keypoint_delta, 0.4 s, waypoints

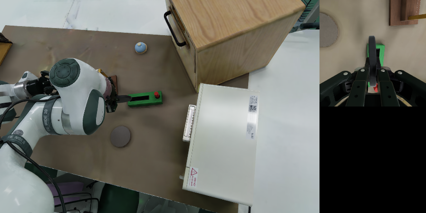R -295 636 278, -9 97 22, -9 -23 97, 12. L -567 664 395, 99 2 17, -12 -66 74, 15. Camera 810, -17 93 34, 98 18 0

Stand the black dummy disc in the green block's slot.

R530528558512499468516512446 L500500500502510489498490511
